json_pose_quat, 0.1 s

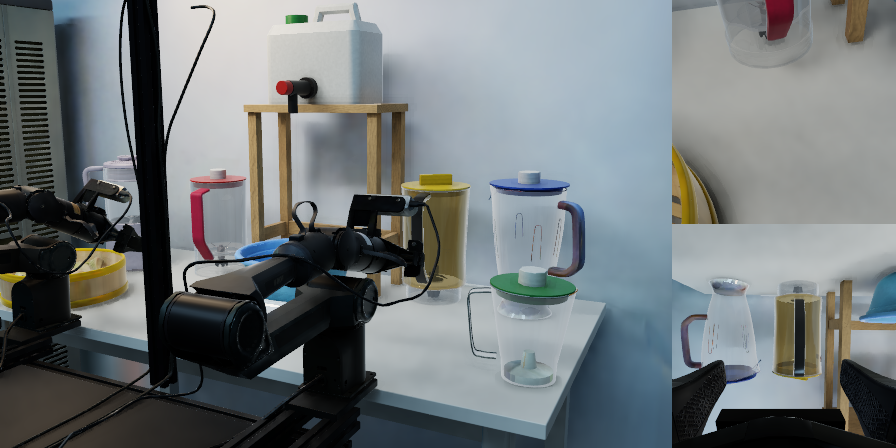R 181 -293 162, 96 0 -27, 0 100 -1, 99. L 173 284 141, 89 -4 -45, -11 -99 -12, 99. Camera -817 -725 421, 87 46 -18, 47 -88 -1
{"right": {"position": [0.181, -0.293, 0.162], "rotation": [0.605, -0.005, 0.796, -0.004], "gripper": 0.099}, "left": {"position": [0.173, 0.284, 0.141], "rotation": [0.024, -0.847, 0.079, -0.525], "gripper": 0.099}}

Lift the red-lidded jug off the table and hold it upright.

{"left": {"position": [0.188, 0.278, 0.157], "rotation": [0.050, -0.871, 0.143, -0.468]}}
